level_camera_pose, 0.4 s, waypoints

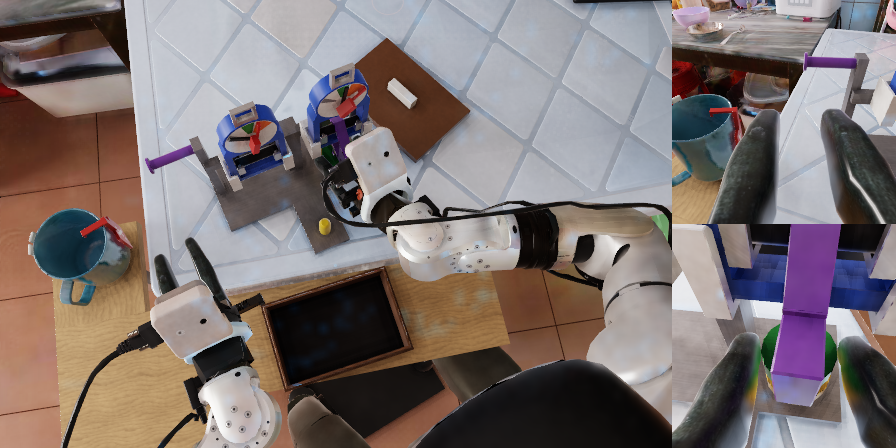R 6 592 238, -48 40 78, 86 2 52, 40. L -156 504 98, -44 15 89, 90 1 44, 22. Camera 680, 0 97 25, 100 0 0
R502648310452540578586502552040 L461626274456515589590501544022

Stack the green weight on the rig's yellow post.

R504648302452540578585501552000
